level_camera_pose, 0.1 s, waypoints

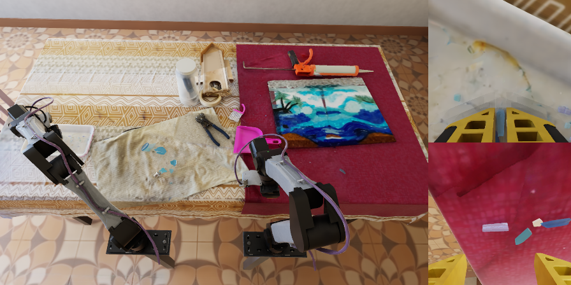R 222 908 346, 29 95 7, 5 -9 100, 51. L -648 940 553, -15 93 33, 91 0 42, 4. Camera 955, 1 87 50, 100 -1 0
R555727336529595507505491600051 L338735388485593533591500542004

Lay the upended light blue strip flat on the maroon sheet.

R557729336533594506506492600052 L338735388485593533591500542000
